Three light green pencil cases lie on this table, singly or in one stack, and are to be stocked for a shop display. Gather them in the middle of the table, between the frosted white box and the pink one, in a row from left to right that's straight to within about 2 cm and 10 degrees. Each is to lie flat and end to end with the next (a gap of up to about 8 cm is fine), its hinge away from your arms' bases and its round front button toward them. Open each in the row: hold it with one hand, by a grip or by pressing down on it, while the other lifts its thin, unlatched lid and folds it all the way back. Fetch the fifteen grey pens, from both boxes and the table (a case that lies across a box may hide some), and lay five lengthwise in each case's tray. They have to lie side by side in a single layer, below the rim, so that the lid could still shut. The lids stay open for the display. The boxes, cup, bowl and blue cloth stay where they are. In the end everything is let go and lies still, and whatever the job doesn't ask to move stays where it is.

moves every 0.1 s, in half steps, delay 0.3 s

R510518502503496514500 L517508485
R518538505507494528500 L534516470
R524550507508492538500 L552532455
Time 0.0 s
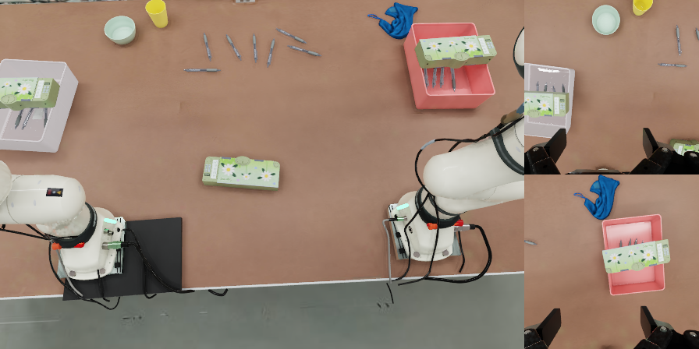C570 R645651453501600499600499492089e631608339 L369651435503600500600497507089e368606319

R532554508510494541500 L565542443502502500500
R528552505512496539500 L569548435
R520546507514498537500 L568554429
R514544509514498535500 L564556427
R512542507514500535500 L564558427504500498500
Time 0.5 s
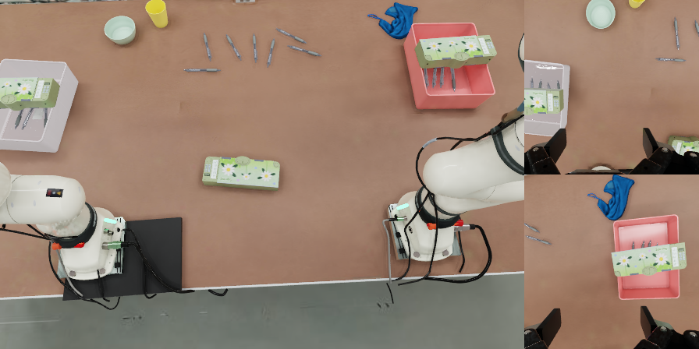C570 R649658453485599502599515495089e634608339 L376656431502600498600498505089e369606315

R506530504513500527500 L547542442
R508530506513502527500 L549542444
R508530508515504529500 L551544446
R512536509517506531500 L559550443
R512530507515504525500 L548540450504498498500
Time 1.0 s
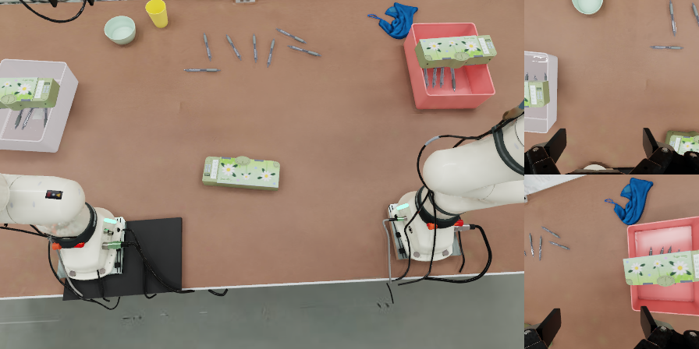C570 R653666455465593508593535496089e637608338 L387666420501600498600499503089e370605304

R516532507515506525500 L551540448
R514532509515508527500 L553542447506500498500
R515534511517512529500 L561548441506500496500
R514528507515510523500 L548536450506500496500
R516530507515512523500 L549538446
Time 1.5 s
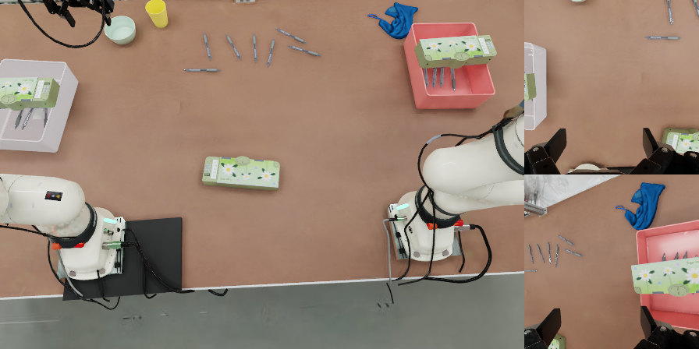C570 R656672455453587514587548496089e638608338 L395674414500600498600500503089e370605298

R514530507517514525500 L551540446
R516534509519516527500 L557546443
R514528505515512521500 L546536452504498496500
R518530503515514519500 L548538450
R518528507515518521500 L551540448504500498500
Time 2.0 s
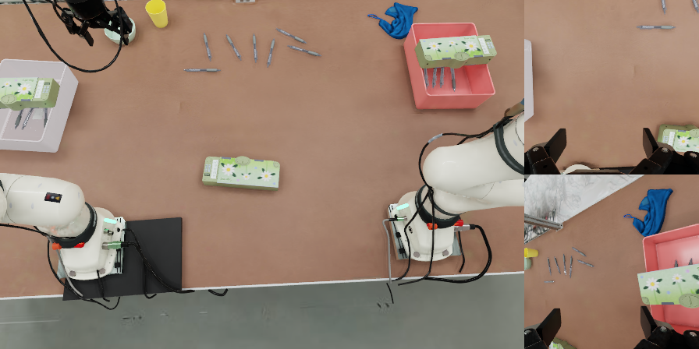C570 R659678456442578524579561493089e640608338 L404683406501600499600499501089e371605292

R518530509517522523500 L557546443
R516524505513516519500 L546536452
R518528501513518517500 L547536450504500496500
R520528503513522517500 L548538450504498496500
R522530505515526519500 L555544445506498496500
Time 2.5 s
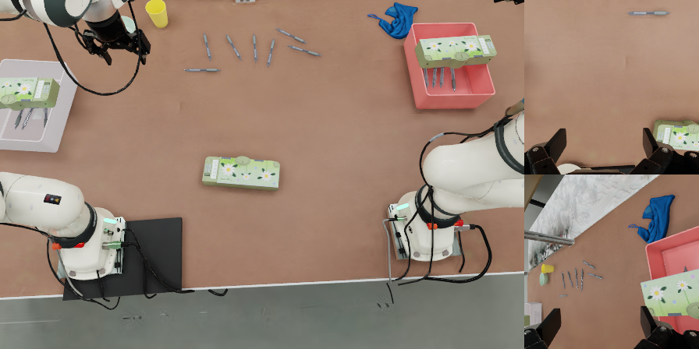C570 R663685457436567536569572489089e641608337 L414693397500600498600500500089e371606288

R518524503513520515500 L544534454506498496500
R518524499513522515500 L547536450506498496500
R520524499513524515500 L547538450
R524528499513528517500 L553544445504498496500
R518522497511522513500 L542534454
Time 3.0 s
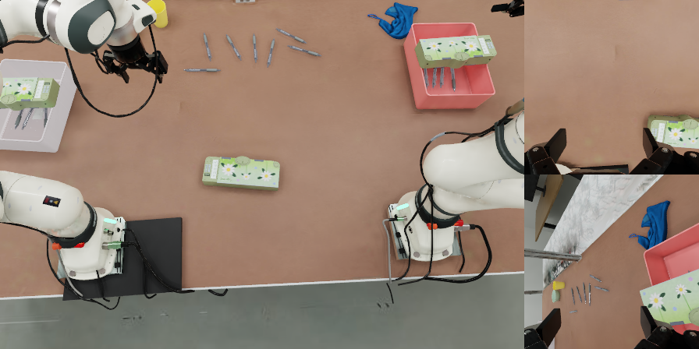C570 R666691457435559547560578485089e642608337 L423702389500600498600500499089e371607286

R520522495511524513500 L544536452
R520522495511526511500 L548538452504500496500
R524524495511530513500 L557544449
R518518491510524508500 L546536458
R519516487508526508500 L548540456
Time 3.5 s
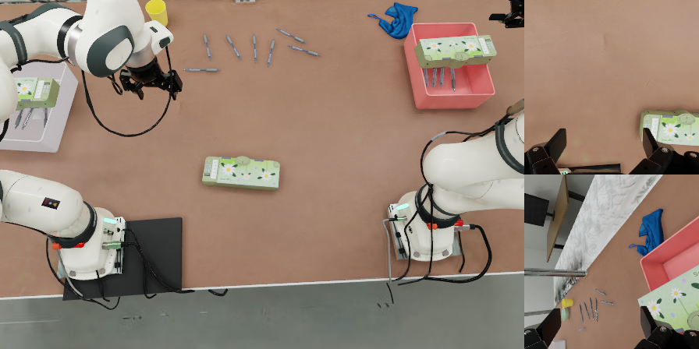C570 R670697457437552557552583481089e643608336 L431709382500600498600500498089e371607284

R521514487508528508500 L552544457502498498500
R523516485507532510500 L560552451
R517508485508526508500 L550542460
R517508481508528506500 L554546459500500496500
R517506481508530506500 L556548457
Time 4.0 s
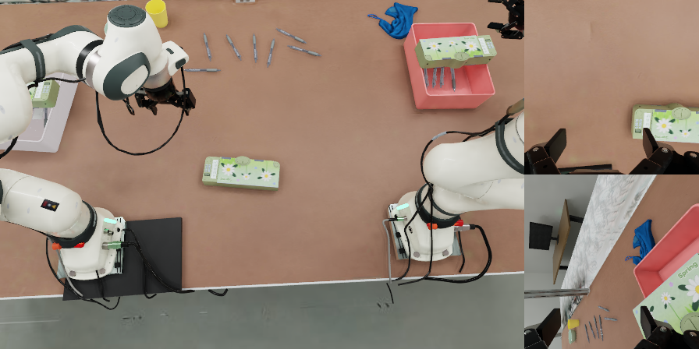C570 R674703457444548568543587475089e643608336 L439717374500600500600500497089e372607284

R519508479506534506500 L562554451
R511500479506526506500 L550544458
R509502478504526504500 L552546457498500498500
R509504480504530504500 L556548457
R513510481504534504500 L564554451
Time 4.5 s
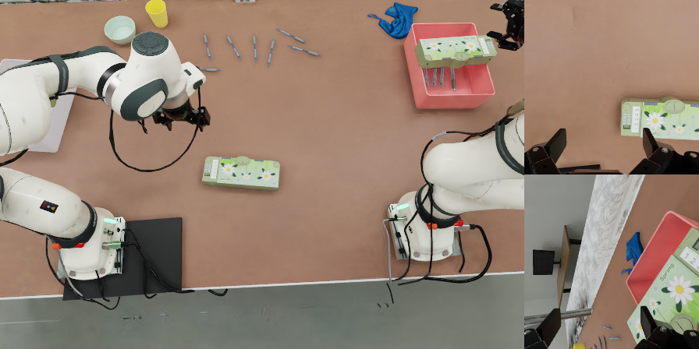C570 R679710455455545577533589468089e643608335 L449726365500600501600500496089e375607287

R503504482504526504500 L552544461
R501506482502526504500 L554546459
R503508484500528504500 L554548461500500498500
R505512484498532504500 L562554457
R499504484500524502500 L552542465
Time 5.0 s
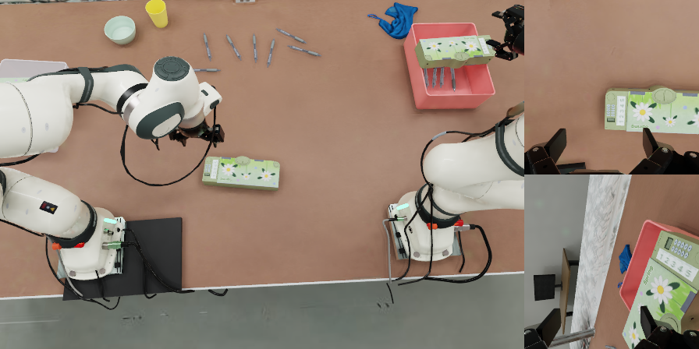C570 R683715453466544583524589462089e642607334 L458735357500600500600500495089e379606293

R497508484498526502500 L554544463500502500500
R501512484498528502500 L560546463
R503520484496534502500 L570550459
R497512484498526502500 L562540467498502498500
R495512486498518500500 L564544463
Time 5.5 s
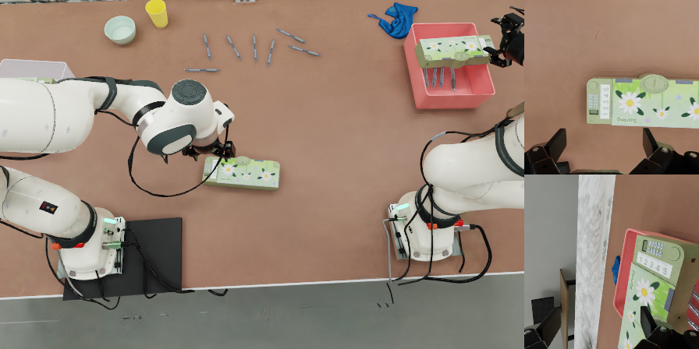C570 R685720453478547586515588456089e642607334 L465743350500600501600500495089e383606301

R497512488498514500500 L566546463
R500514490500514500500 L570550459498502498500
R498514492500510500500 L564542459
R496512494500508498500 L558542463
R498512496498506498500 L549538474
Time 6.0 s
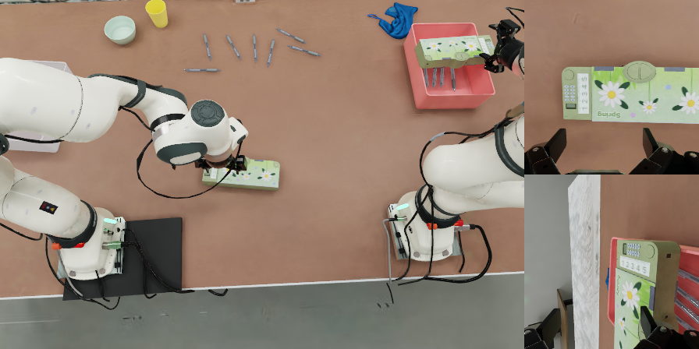C570 R686725451488549586507587451089e641607335 L473751343499600502600501493089e388608313

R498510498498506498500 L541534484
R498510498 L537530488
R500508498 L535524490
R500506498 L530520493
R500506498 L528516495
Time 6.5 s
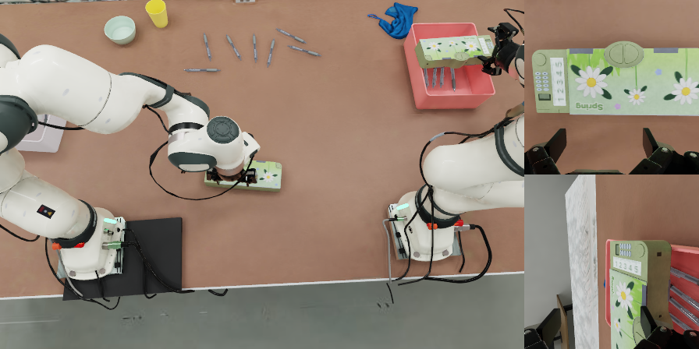C570 R686727451491550586504587450089e641607335 L480759336500600500600500492089e395612325

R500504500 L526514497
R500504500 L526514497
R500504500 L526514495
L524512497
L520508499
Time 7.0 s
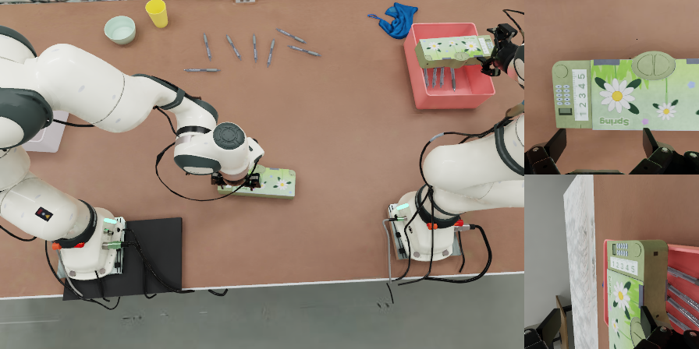C570 R686728450491550586504586450089e641608336 L483763334499600499600501492089e398615329

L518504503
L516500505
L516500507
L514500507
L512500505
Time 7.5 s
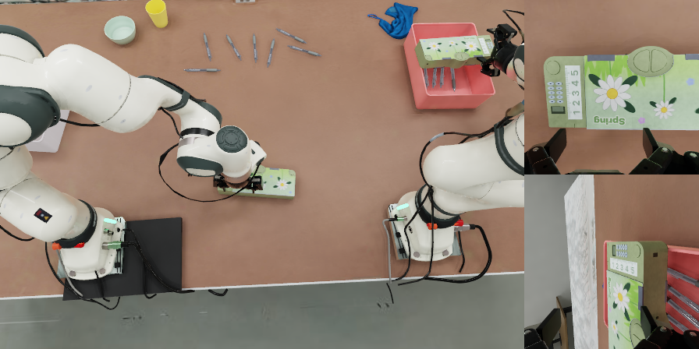C570 R686729451492550586504587450089e641608336 L484764333499600499600501492089e400616330

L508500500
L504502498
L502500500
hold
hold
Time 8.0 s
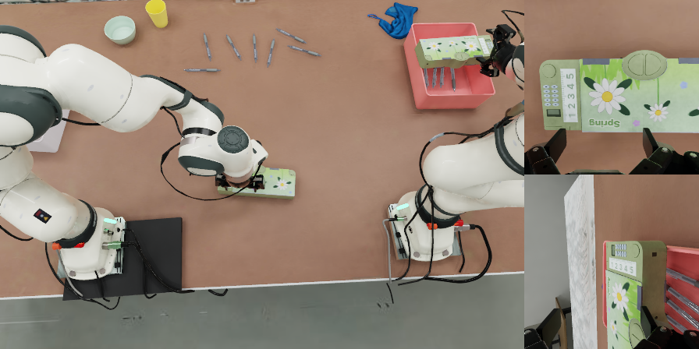C570 R686729450493550586504587450089e641608336 L486764333500600500600500493089e401617330

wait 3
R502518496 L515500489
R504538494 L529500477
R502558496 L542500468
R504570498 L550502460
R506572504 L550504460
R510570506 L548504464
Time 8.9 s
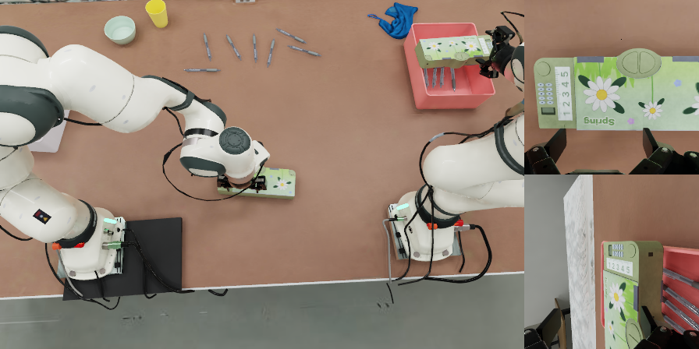C570 R685732449494550586504586450089e641608338 L489764331502600500600498493089e403618330

R513556515 L533526478
R517544525 L516548491
R518532539 L504564498
R516524551 L500572500
R512518549 L504554504
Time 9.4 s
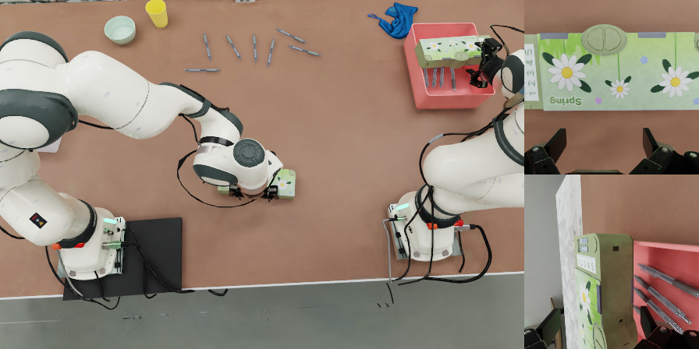C570 R684743449493551586504586449089e643611345 L497765325502600501600498492089e408621331

R506516544 L507536510
R504514536 L507516522498504500500
R507512530 L506502534500508500500
R507508526 L502496544500518500500
R507508524 L495494554500528500500
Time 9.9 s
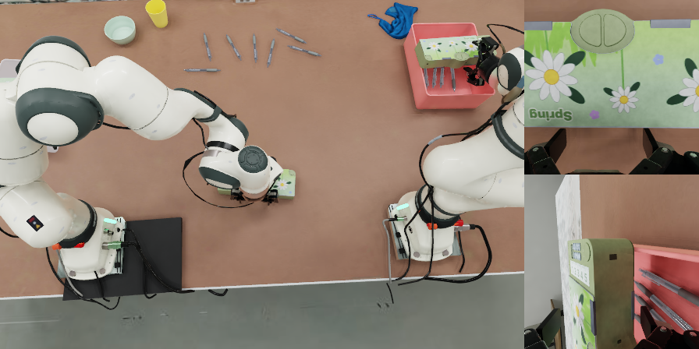C570 R685746454493551586504586450089e644614351 L496776326500600500600500493089e413626335

R507506522 L489496566500538502500
R505506520 L488498572498544502500
R505506518 L490498576498546502500
R505508516 L494498574498548502500
R505508514 L501498570498548502500
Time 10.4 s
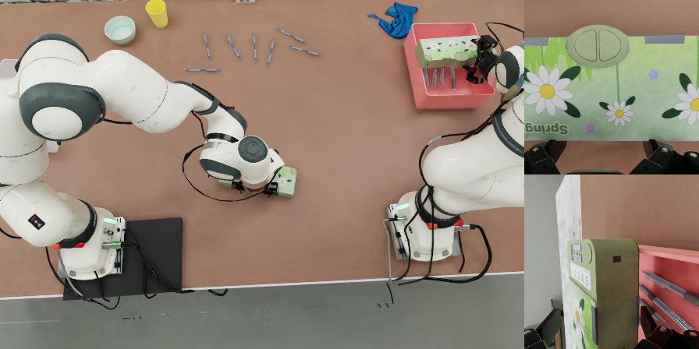C570 R685746456493550586505586450089e645615353 L497776335501600501598499480089e413628338

R505508514 L507498568498548504500
R505506512 L513498567498548504500
R504506510 L519498567498548504500
R502502506 L523498565496548502500
L527498563496548502500
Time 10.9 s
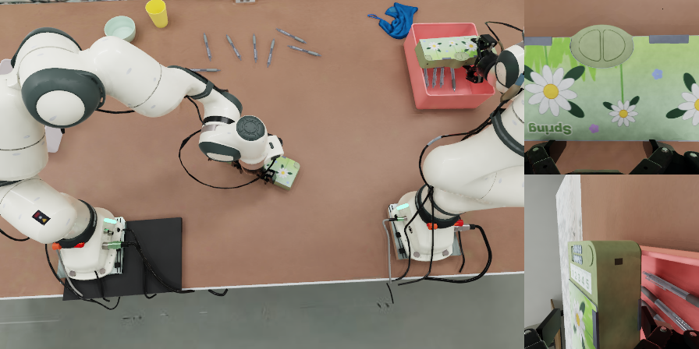C570 R685747458493550586505586450089e645615354 L496776351501600501587500451089e409630345

L531498564496548502500
R498496498 L535498562496548502500
R500496498 L541496560496550502500
R500496498 L545496558496550502500
R500496498 L549496554496548502500
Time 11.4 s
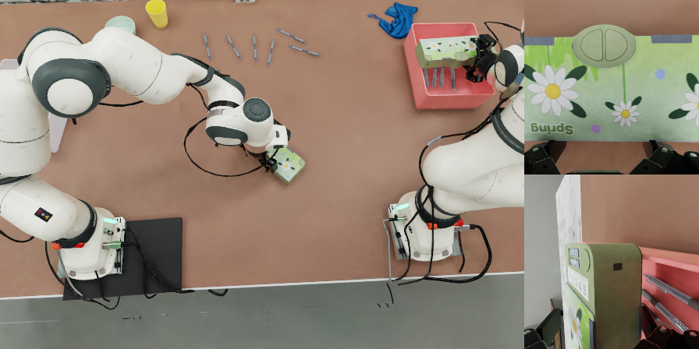C570 R685748459493550586505587450089e645616356 L499776363501600501572501431089e409634350

R500496498 L553498553496548502500
R500496498 L558498549496548502500
R500496498 L560498547496548502500
R500496498 L547498530496536500500
R500496498 L547498526496532500500
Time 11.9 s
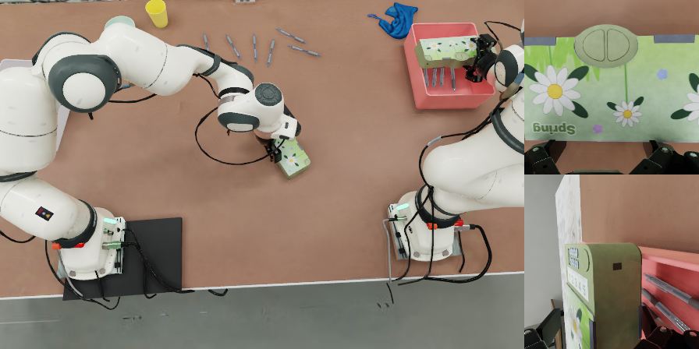C570 R685748459493550586504587450089e645616356 L507776374500600502549502413089e411641356

R500496498 L543496520496532502500
R500496498 L543494520496532502500
R500496498 L535492512496524502500
R500496498 L534494510496522502500
R498496498 L530494505496520502500
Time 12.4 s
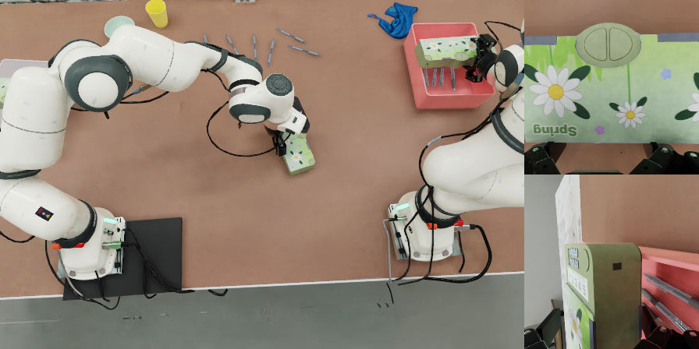C570 R685748459493550586504587450089e645616356 L514776381500600501530501405089e413648359

R498496498 L528494505496518502500
R498496498 L528492505496518500500
R498496498 L528492503496518500500
R498496498 L526492503496518500500
R498498498 L524492503496516502500
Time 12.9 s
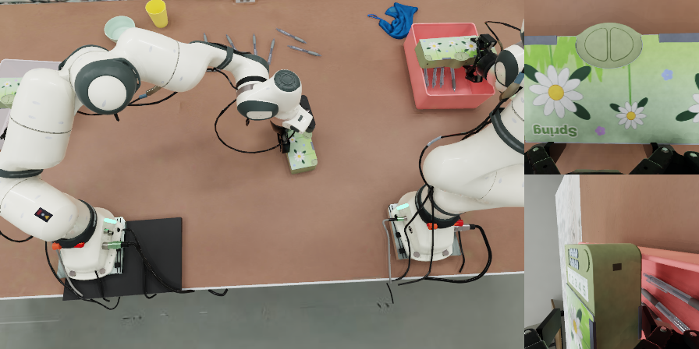C570 R686748459493550586504587450089e645616356 L519777384500600501519501402089e416653360

L520492501496512502500
R498500496 L516492497496510502500
R498502496 L512492495496508502500
R498502496 L508490494496508500500
R496502496 L506490494496506500500
